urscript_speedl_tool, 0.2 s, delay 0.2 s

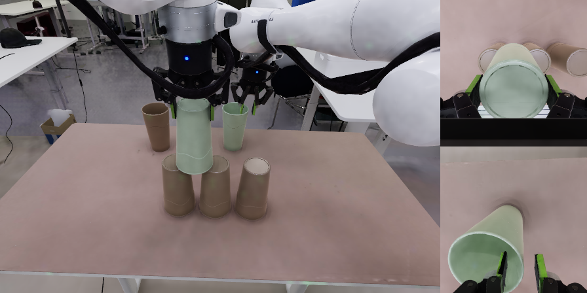R 105 401 725, -7 100 0, 100 7 -3, 37. L -48 260 445, 0 98 18, 100 1 -4, 70. Camera 555, 2 61 79, 100 -3 0

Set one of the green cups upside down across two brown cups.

speedl(in_tool([-0.002, 0.000, 0.000, 0.00, 0.00, 0.00]), a=5) # right
rq_move(254) # right
speedl(in_tool([0.001, 0.003, 0.000, -0.01, -0.03, 0.00]), a=5) # left
rq_move(0) # left
